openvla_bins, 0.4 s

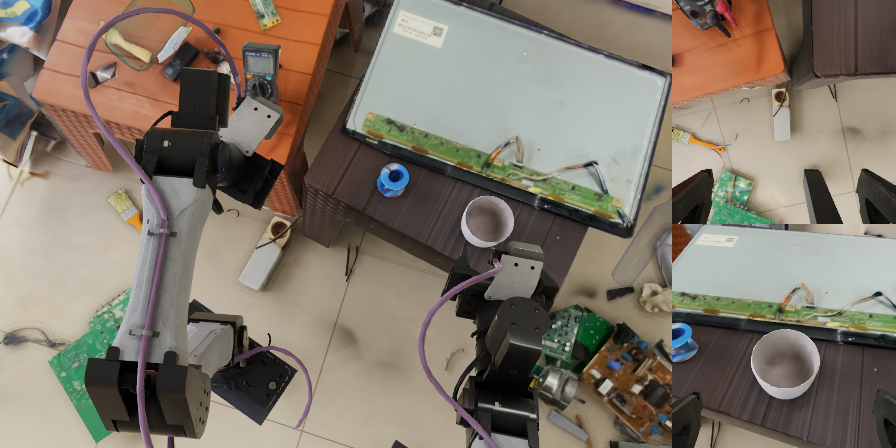R 227 50 882, 17 -71 68, 98 19 -4, 89. L -128 -80 893, 17 -4 98, 86 50 -13, 74. Camera 1021, 0 -25 -97

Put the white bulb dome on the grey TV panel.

done
